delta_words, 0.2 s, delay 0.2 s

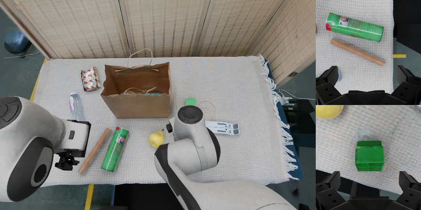R 110 771 117, 7 98 -16, 93 0 37, 85. L -267 594 104, -1 100 0, -4 0 -100, 85. Camera 903, 0 91 40, 100 0 0

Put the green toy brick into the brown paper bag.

R right 3 down 48 away 1 ccw 1 open 1
